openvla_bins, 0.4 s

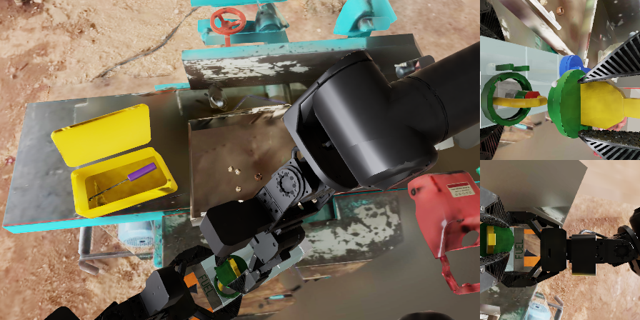R -20 181 580, -43 64 63, -51 -75 41, 33. L -12 221 706, 75 -15 65, 51 76 -41, 86. Camera 757, 0 -48 -88

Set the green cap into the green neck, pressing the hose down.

126 134 137 128 128 128 0 128 128 128 128 128 128 122
